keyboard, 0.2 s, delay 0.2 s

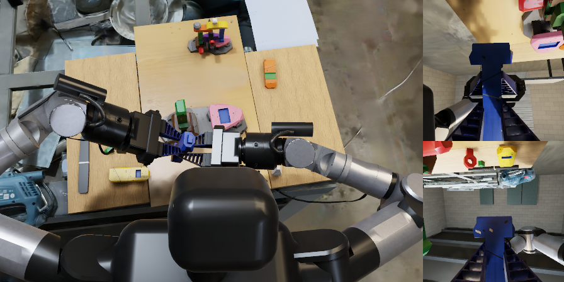R -67 898 291, -98 21 7, -7 0 -100, 22. L -55 864 290, 79 61 -5, 7 0 100, 22. Camera 1063, 1 94 33, 100 -1 0

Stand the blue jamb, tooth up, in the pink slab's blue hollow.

R> x8 L> w1 z15
